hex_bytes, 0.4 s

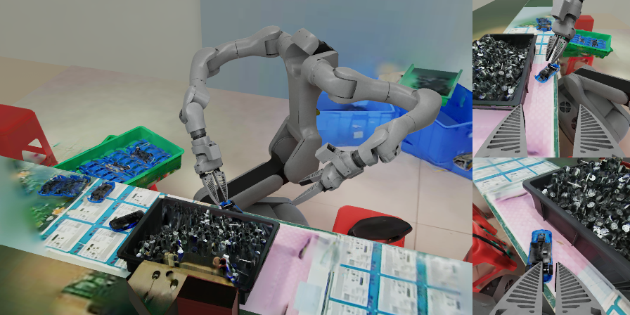R -56 1118 1359, 32 79 -52, -84 -1 -54, 23. L 214 1015 1275, -67 71 22, 31 1 95, 100. Camera 1178, 0 56 83, 100 0 0

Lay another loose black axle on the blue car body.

A487B261D73B80C86CB8280080080080080080027B
